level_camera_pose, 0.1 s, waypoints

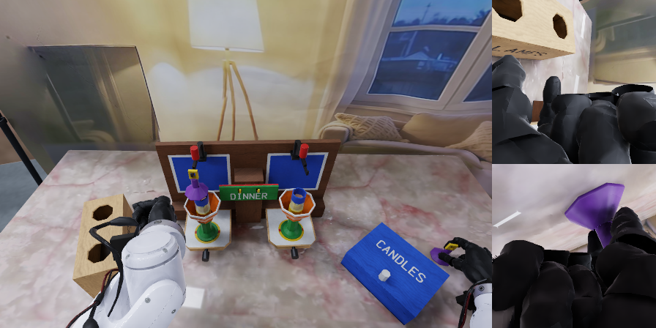R 557 687 364, -51 44 74, -83 0 -56, 10, tips -8 -138 176, -8 -163 177, -18 -134 104, -4 -136 98, 14 -135 95. L -235 520 316, -59 81 1, 6 3 100, 28, tips 9 134 195, 10 173 183, 1 131 108, 14 131 99, 30 132 94. Camera 723, 0 70 71, 100 0 0
R639672341449544574417500444010t500500500i500500500m500500500r500500500l500500500 L441630329441581501506503600028t500500500i500500500m500500500r500500500l500500500

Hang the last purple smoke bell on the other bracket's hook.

R639669341450544575417500444000 L441630329441581502507502600030t501501500i501499499
